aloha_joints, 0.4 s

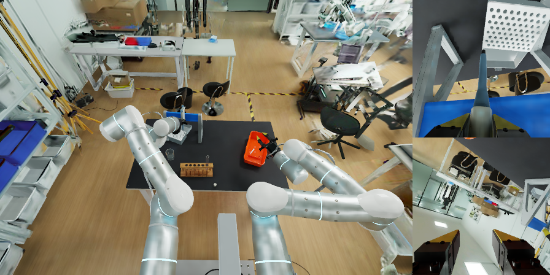R joints -105 102 -6 131 138 84 30, 731 -328 303, 91 40 -11, -41 84 -37, 40. L joints 132 49 35 94 62 110 76, 916 221 253, 76 -21 -61, 29 96 2, 22. Camera -80 48 1269, 63 -1 -77, 1 -100 2
[2.299, 0.854, 0.617, 1.640, 1.078, 1.911, 1.327, 0.26, -1.834, 1.773, -0.106, 2.290, 2.408, 1.461, 0.515, 0.47]

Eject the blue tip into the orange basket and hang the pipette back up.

[2.275, 0.904, 0.733, 1.636, 0.976, 1.793, 1.293, 0.00, -1.834, 1.773, -0.106, 2.290, 2.408, 1.461, 0.515, 0.47]
